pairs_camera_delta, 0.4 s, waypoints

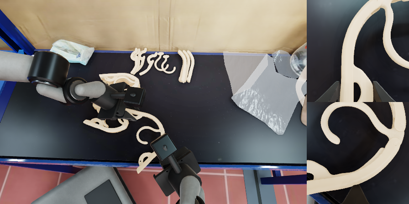R 25 141 500, -37 -24 90, 83 -53 20, 0. L -56 35 539, 59 44 67, -23 89 -38, 28. Camera 550, -3 -41 -91

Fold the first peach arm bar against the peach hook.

R: position x=-21 y=-4 z=+4 rotation rx=+0.3 ry=+0.6 rz=+2.0 | L: position x=+0 y=+0 z=+0 rotation rx=+0.0 ry=+0.0 rz=+0.1 grip=-28
